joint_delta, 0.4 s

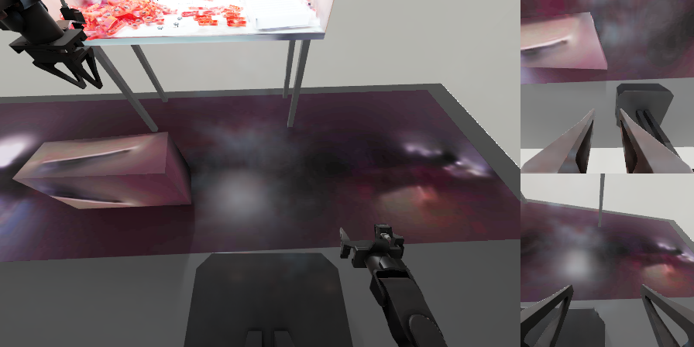R joints 41 9 -3 -116 -1 -3 19, 327 -262 -167, 84 -7 -55, 1 -99 14, 99. L joints 94 -59 -96 80 93 20 -88, 599 418 114, 1 0 -100, -1 -100 0, 36. Torso joints 160. Base. Camera 220 23 353, 50 1 -87, 0 -100 -1

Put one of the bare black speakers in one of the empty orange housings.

R502499500500499500499500 L503500498499502499500501 B509500500
